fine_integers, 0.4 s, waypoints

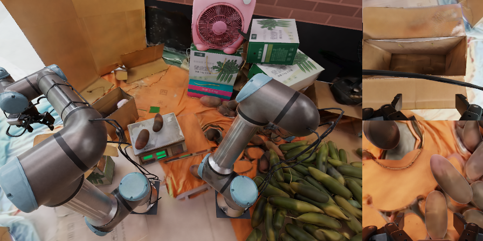R 443 -409 153, -1 0 -100, 81 -58 -1, 82. L 229 690 423, -14 -2 -99, -17 99 0, 88. Camera -195 43 1211, 54 0 -84, 4 -100 2
44289,-40942,15332,-27874,-14365,69,8183,22894,69025,42261,2519,-29891,108,8759

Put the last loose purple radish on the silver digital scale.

43852,-46092,8903,-27379,-15355,-20,8206,22907,69020,42255,2533,-29872,124,8757
